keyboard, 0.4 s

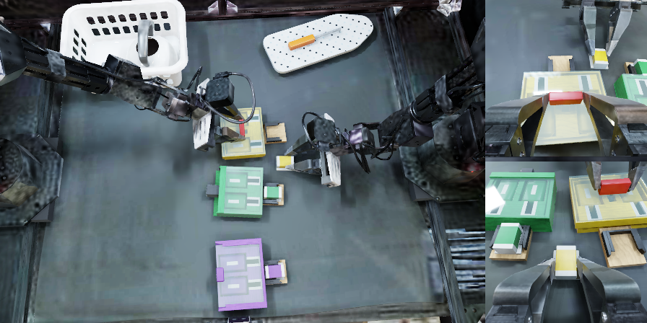R 104 807 300, -82 58 -1, 0 1 100, 23. L -4 783 366, 79 62 -3, 0 -6 -100, 38. Camera 831, 0 94 34, 100 0 0

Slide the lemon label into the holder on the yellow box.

R> d3 r13 w2 x23 L> x38
